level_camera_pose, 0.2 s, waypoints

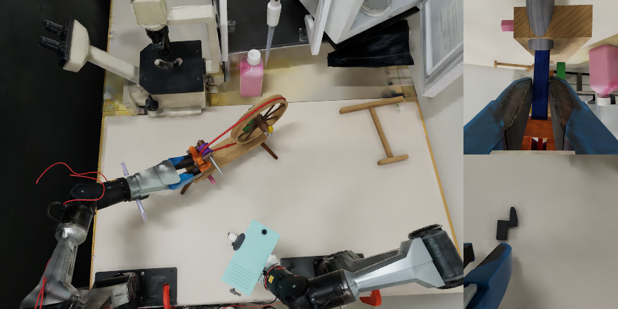R 31 915 19, -37 86 34, 51 -12 85, 34. L -100 828 253, 75 52 41, -49 3 87, 16. Camera 984, -1 95 32, 100 1 0
R508729255463586534551488585034 L475707313575552541451503587016

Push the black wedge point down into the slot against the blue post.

L474707312577549541452503587000
